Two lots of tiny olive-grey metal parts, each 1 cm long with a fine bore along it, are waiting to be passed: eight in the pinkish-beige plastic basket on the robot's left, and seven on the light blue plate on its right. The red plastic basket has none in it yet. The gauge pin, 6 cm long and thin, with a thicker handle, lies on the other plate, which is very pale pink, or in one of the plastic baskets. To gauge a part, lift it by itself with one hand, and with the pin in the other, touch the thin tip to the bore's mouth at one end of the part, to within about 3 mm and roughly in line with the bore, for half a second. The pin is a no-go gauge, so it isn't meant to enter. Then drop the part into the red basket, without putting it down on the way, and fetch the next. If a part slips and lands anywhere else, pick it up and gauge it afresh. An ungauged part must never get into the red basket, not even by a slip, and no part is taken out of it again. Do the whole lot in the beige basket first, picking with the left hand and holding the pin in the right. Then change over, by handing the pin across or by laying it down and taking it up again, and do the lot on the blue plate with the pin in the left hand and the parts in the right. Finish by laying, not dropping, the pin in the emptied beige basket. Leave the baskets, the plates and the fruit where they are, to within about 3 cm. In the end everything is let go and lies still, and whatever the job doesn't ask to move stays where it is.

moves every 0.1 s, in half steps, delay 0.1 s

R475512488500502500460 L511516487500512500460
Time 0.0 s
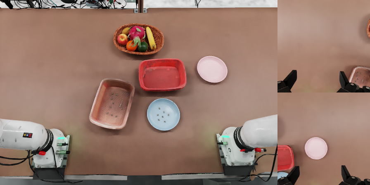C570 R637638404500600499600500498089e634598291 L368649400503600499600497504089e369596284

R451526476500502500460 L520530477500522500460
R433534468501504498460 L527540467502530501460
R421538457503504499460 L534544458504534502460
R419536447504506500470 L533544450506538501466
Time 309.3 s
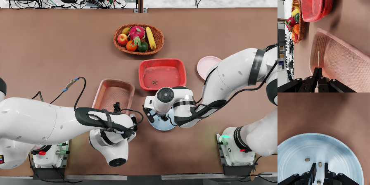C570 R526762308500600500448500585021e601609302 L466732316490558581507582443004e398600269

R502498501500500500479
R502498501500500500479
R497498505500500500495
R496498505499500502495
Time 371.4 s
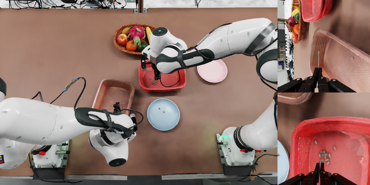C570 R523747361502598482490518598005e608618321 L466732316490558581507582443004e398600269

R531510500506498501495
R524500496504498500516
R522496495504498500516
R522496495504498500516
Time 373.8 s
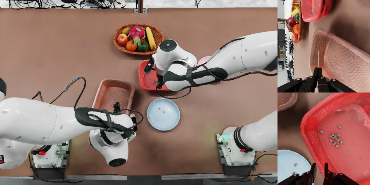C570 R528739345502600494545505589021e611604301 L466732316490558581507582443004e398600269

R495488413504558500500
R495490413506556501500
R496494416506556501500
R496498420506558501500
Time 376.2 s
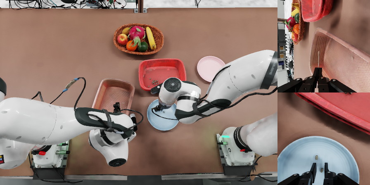C570 R532757316500600500587500550021e606604296 L466732316490558581507582443004e398600269

R475508497
R478508496
R484508497
R493506501
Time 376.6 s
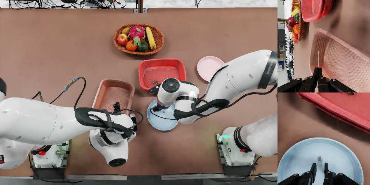C570 R529757315500600500587500549021e605605297 L466732316490557581507582443004e398600269

hold
R504498502
R504496500
R504494500
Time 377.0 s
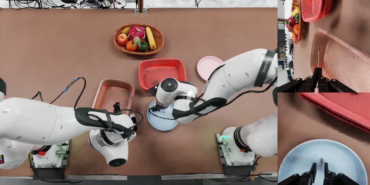C570 R528758315500600499588501548021e604606298 L466732316490557581507582443004e398600269

R504494500
R504494500
R504494500
R504494500
R504494500
R504494500
R504494500
R504494502
R504496502
R504498502
hold
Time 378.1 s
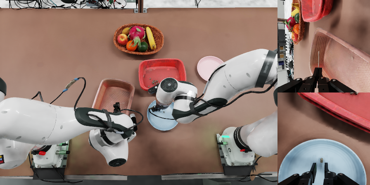C570 R528758315500600500588500548021e604605298 L466732316490557581507582443004e398600269

R504502500
R503502499
R504508500
R504514502
R503518504
R500522504
R496524503
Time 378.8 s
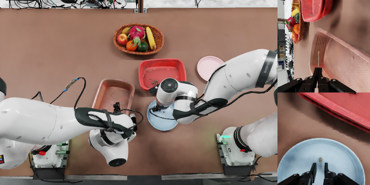C570 R529758315501600500587499549021e604605297 L466732316490557581507582443004e398600269

R493526501
R490526497
R488526497
R487526494
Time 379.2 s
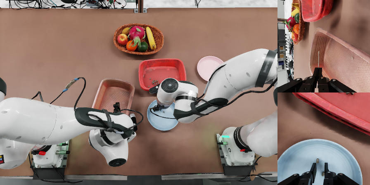C570 R530759316502600501587498549021e604605298 L466732316490557581507582443004e398600269

R485524495
R485524495
R485522495
R483522494
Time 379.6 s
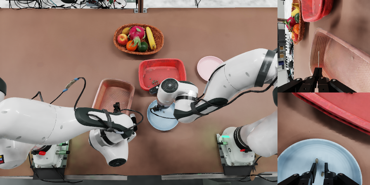C570 R531759316502600501587498549021e604606298 L466732316490557581507582443004e398600269

R485520495
R488514497
R491508500
R491500505
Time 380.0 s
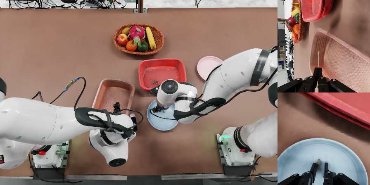C570 R530762315500600500588500548021e602607300 L466732316490557581507582443004e398600269

R494496504
R496496503
hold
hold
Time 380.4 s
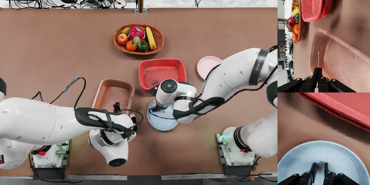C570 R528762316500600500588501548021e602608300 L466732316490557581507582443004e398600269

R504500500
R504500500
R504500500
R504500500
R504500500
R504500500
R504500500
R504500500
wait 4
R500498500500502500479
R500498500500502500479
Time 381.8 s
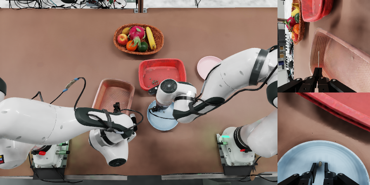C570 R529762316500600500588500548021e602608300 L466732316490557581507582443004e398600269

R500498500500500500480
R500498500500500500495
R500498500500500500495
R500498500500500500495
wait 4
R500470500498494499495
R498442499496486500495
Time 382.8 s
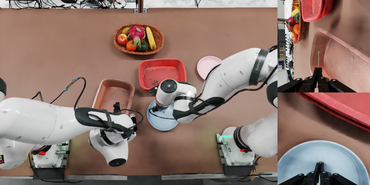C570 R529762316500600500588500548005e602607300 L466732316490557581507582443004e398600269

R488428501491472500495
R481422506487460500495
R469428509484454501495
R455436509480452504495
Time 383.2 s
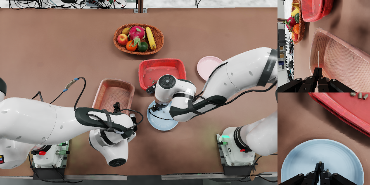C570 R527754315502600495581501559005e605605298 L466732316490557581507582443004e398600269

R439442506479452506495
R427446504477452507495
R420454501476452508495
R414462498471450510495
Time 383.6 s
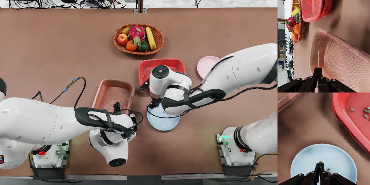C570 R521745317504599490564505577005e607605298 L466732316490557581507582443004e398600269

R414468498468450511495
R413472500467452513495
R411472499466452515495
R411470499466452515495
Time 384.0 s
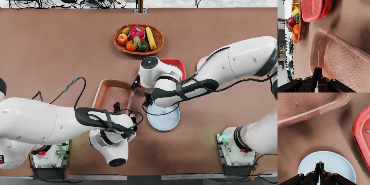C570 R511739318506598482542514590005e604608304 L466732316490557581507582443004e398600269

R411466499467452517495
R411464499467452517495
R411464501468452520495
R415466501469454518495
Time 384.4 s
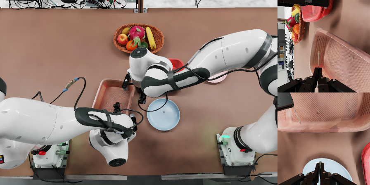C570 R502734319506596472519526595005e601614312 L466732316490557581507582443004e398600269

R431478500474466516495
R436488500478472514495
R439496497480474513495
R443496494483474512495
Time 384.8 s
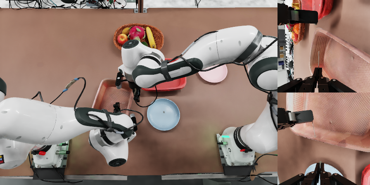C570 R494729319506593464502536593005e597621318 L466732316490557581507582443004e398600269

R451498496486480511495
R457504497489486508495
R464510496493490505495
R467512495496492505495
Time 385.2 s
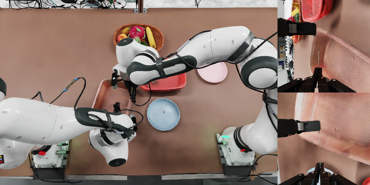C570 R488729318506591460493541591005e594625320 L466732316490557581507582443004e398600269

R467514495496494505495
R469514496496496505495
R472514498496496505495
R477512502
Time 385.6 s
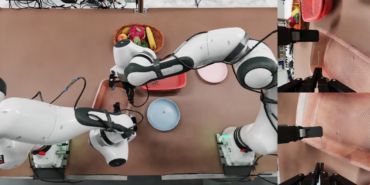C570 R486729317506591459492541591005e592627321 L466732316490557581507582443004e398600269

R482512505
R484510506
R487508505
R487508505
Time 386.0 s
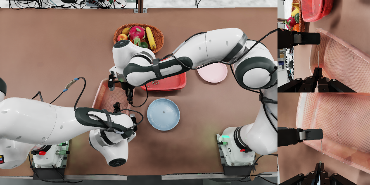C570 R485730317505591459491542590005e591629321 L466732316490557581507582443004e398600269

R487508505
R489508504
R492506503
R495504502
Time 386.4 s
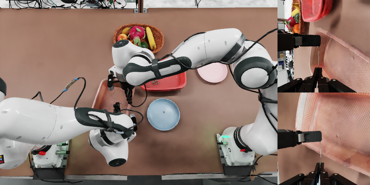C570 R483731317505591458491542590005e590630322 L466732316490557581507582443004e398600269

hold
hold
R503496499
R503496499
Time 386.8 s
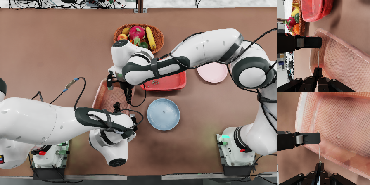C570 R483731317505590457490543590005e590631322 L466732316490557581507582443004e398600269

R504498500
R504498500
R504498500
R504498500
R504498500
R504498500
R504498500
R504498500
R504498500
R504498500
R504498500
R504498500
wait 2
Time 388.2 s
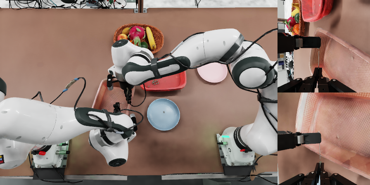C570 R483731317505591458489542590005e590631322 L466732316490557581507582443004e398600269

hold
hold
hold
hold
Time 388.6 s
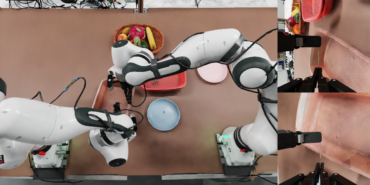C570 R483731317505591458489542590005e590630322 L466732316490557581507582443004e398600269

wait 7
R495498497
R493498497
R492498498
R490498497
R490498497
R488498497
R488498497
R488498497
R488498497
R487498496
R488498497
R487500498
R491500500
R493502501
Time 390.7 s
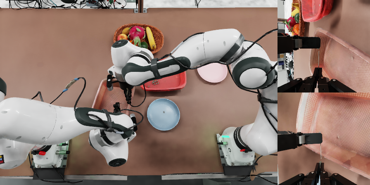C570 R482730317505591458489542590005e589630321 L466732316490557581507582443004e398600269

R496504503
R499506502
R500506500
R498506499
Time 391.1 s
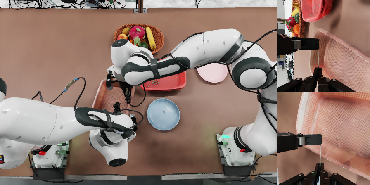C570 R482730317505591458489542590005e589630321 L466732316490557581507582443004e398600269

R499504497
hold
hold
hold
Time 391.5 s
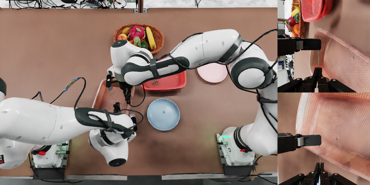C570 R482731317505590458489543590005e589631322 L466732316490557581507582443004e398600269

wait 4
R500500500
R498500499
R496500500
R496500500
R496500500
hold
hold
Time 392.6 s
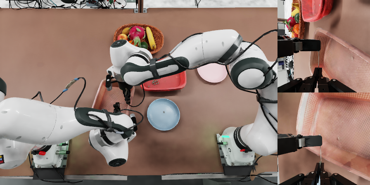C570 R481731317505591458490543590005e588631322 L466732316490557581507582443004e398600269

R496502503
hold
hold
hold
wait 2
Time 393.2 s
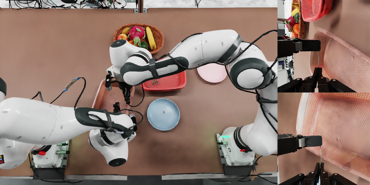C570 R481731317505590458490543590005e589632322 L466732316490557581507582443004e398600269

hold
R514500503
R529500505
R551502514
R576502522
R589502537
R593498547
R587496554
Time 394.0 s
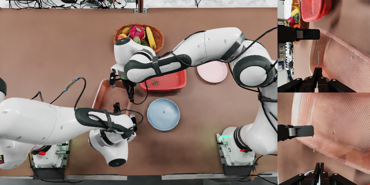C570 R487733322506590457492543590005e592630323 L466732316490558581507582443004e398600269

R584496552
R580498550
R579500547
R578500549505498504495
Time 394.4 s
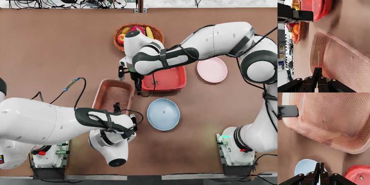C570 R497733332506590458492543590005e598627325 L466732316490558581507582443004e398600269

R578500549506498505495
R579502552513498506495
R582502555518496504495
R584504556521496503495
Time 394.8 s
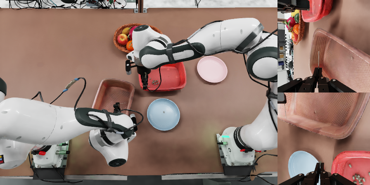C570 R505734341505591459492541591005e603625326 L466732316490558581507582443004e398600269

R587504558523494502495
R587512558525494503495
R587518558525494503495
R583532554525496503495
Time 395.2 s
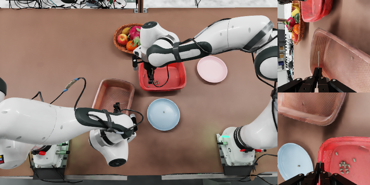C570 R513736350504594467492533594005e607621325 L466732316490558581507582443004e398600269

R581544548525496503495
R572554539525494503495
R566560530523494502495
R557554521521494503495
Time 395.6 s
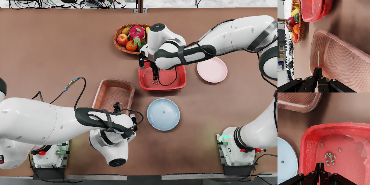C570 R521743359503597477491523597005e610619324 L466732316490558581507582443004e398600269

R548544515517496502495
R539524508513496502495
R530510501509498500495
R523500498506498501516
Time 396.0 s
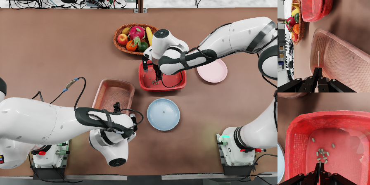C570 R525750362502599483490517598005e611619324 L466732316490558581507582443004e398600269

R521496497506498501516
R521496497506498501516
R521496497506498501505
R522496495505498498500
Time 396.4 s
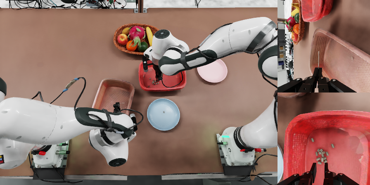C570 R525750362501599484489516598021e611619324 L466732316490558581507582443004e398600269

R521496494
R515498496
R508498497
hold
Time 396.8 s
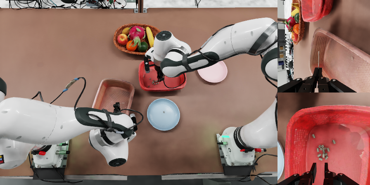C570 R527749361502599486489514598021e611617322 L466732316490558581507582443004e398600269

hold
R496504503
R495484496500516500500
R497464488503530499500
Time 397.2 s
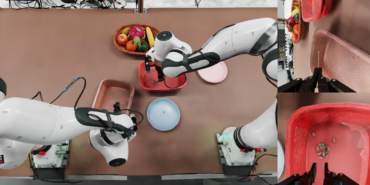C570 R528749361503599487489513599021e612616321 L466732316490558581507582443004e398600269

R498452477504544497500
R500442464504550495500
R501448452503554495500
R503456444503554495500
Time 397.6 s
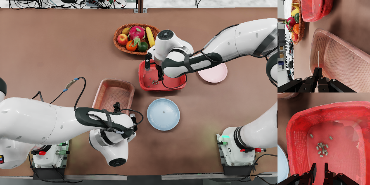C570 R528744360502599489508511599021e612613317 L466732316490558581507582443004e398600269

R505472436502556496500
R503486430504556497500
R504496424504556497500
R505504422504556497500
